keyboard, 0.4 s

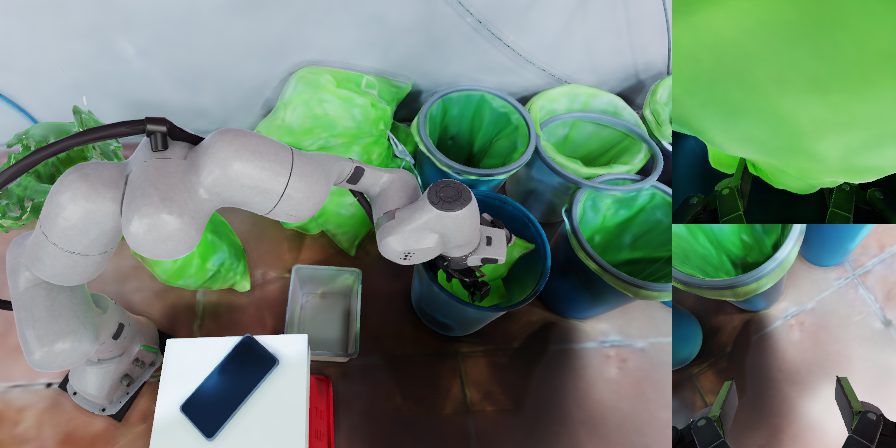R 572 683 151, 20 89 41, 90 0 -44, 88. L 281 930 358, 29 95 -9, 55 -25 -80, 64. Camera 1065, 0 87 49, 100 0 0

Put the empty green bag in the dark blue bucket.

L> f9 s1 x37
